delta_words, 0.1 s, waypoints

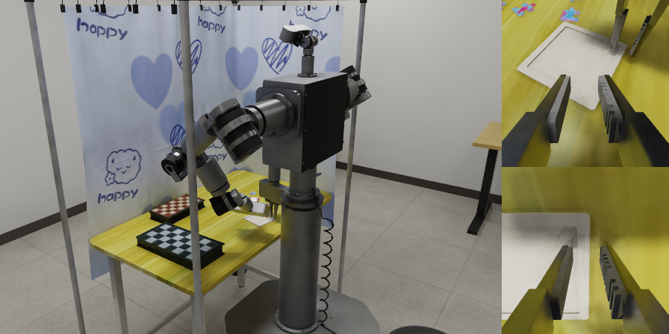R 100 873 1766, 0 100 -1, 66 0 -75, 19. L 27 840 1708, 27 61 74, 94 0 -34, 20. Camera 901, 0 34 94, 100 0 0

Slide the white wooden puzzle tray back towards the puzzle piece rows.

R right 0 ccw 1 close 1 L away 1 tipaway 0 open 1
